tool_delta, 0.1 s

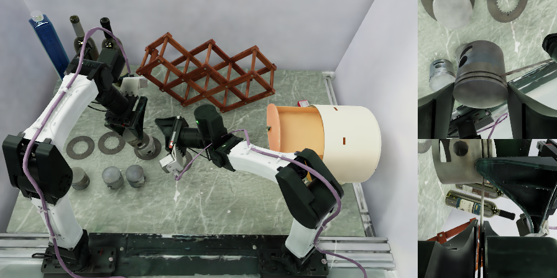R -116 737 495, -94 27 22, -29 -96 -6, 2. L -193 756 476, 36 93 7, 89 -32 -31, 57. Camera 944, 4 85 52, 100 -4 0

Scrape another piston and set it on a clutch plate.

R500500500500500500498 L505494504501501497459
